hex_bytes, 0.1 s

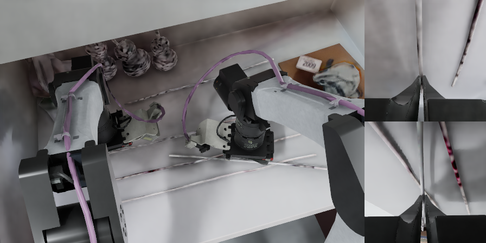R 175 719 322, 8 100 -4, 11 3 99, 3. L -185 717 337, 9 100 3, 23 0 -97, 3. Camera 750, 0 86 51, 100 0 0

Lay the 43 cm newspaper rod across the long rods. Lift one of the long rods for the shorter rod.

8037FB805800800800FFF8008008008078077F9FFF
